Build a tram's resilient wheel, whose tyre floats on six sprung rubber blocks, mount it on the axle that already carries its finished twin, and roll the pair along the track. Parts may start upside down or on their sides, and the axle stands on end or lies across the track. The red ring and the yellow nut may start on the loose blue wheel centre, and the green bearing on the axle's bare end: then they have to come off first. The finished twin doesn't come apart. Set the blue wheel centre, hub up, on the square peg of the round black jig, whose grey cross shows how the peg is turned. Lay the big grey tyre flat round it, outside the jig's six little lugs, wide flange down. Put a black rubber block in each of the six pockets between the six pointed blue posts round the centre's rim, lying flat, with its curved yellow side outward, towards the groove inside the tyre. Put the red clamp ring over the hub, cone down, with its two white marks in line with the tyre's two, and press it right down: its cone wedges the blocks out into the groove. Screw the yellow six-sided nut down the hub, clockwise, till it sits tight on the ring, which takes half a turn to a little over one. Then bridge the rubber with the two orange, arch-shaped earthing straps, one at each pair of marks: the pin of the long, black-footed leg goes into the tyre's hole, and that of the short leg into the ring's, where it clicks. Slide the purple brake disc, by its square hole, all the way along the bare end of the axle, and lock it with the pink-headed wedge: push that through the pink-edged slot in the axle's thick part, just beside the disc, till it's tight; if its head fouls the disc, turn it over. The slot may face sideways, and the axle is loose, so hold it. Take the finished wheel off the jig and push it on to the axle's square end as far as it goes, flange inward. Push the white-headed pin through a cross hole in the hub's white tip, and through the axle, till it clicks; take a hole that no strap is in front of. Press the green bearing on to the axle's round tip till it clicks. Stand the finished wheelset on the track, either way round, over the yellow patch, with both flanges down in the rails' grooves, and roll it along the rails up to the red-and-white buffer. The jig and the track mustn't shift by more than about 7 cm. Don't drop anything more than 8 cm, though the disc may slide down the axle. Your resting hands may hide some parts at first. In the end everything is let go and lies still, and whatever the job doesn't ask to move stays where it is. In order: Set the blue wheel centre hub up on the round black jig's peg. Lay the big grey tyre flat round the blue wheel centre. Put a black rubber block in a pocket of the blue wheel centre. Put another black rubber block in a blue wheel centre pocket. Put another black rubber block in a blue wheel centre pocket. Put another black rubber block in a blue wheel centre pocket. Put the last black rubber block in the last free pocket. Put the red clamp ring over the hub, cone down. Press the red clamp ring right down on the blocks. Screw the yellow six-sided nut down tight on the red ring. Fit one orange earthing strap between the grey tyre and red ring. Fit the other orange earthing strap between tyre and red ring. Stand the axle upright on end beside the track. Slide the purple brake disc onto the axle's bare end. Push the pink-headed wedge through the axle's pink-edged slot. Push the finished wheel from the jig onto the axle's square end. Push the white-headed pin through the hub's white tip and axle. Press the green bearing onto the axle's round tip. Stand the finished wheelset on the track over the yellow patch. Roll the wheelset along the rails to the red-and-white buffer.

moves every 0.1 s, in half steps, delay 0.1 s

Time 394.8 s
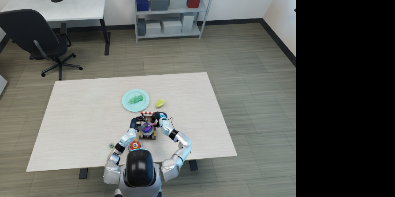C556 R509767379429566477476508597013e552734328 L495754371597515518482501598011e444756314

R486500497
R484500497
R484500497
R486500497
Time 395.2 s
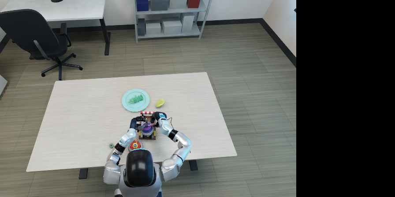C556 R509767379429567478477508597013e551734329 L495754371597515518482501598011e444756314

R488500497
R488500497
R488500497
R488500497
R488500497
R488500497
R488500497
R490502495
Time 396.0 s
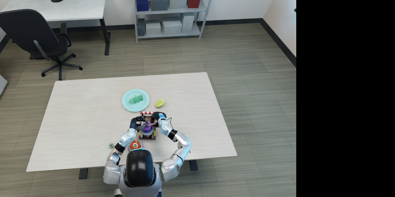C556 R508767379429567478477508597013e551734329 L495754372597515518481501598011e444756314

R492502496
R492500496
R494502496
R494502496
